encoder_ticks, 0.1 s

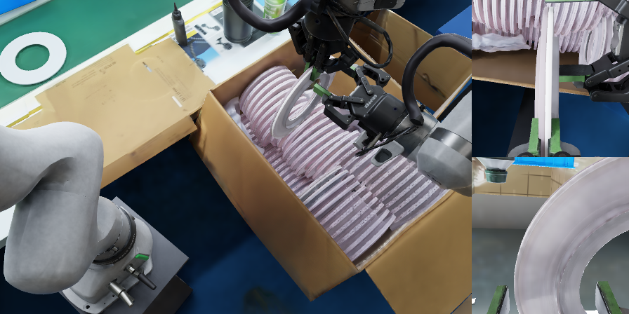R joints -1 24 24 -123 107 113 24, 517 133 257, 9 100 -1, -99 8 -13, 71. L joints -51 -15 29 -126 8 112 -19, 454 145 327, 0 0 -100, -9 -100 0, 10. Camera 35 -7 863, 33 26 -91, 62 -78 0
2032,2323,2327,654,3263,3332,2326,71,1467,1873,2380,618,2140,3322,1832,10

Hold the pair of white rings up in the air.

2041,2346,2328,673,3269,3336,2311,72,1467,1873,2380,618,2140,3322,1832,0
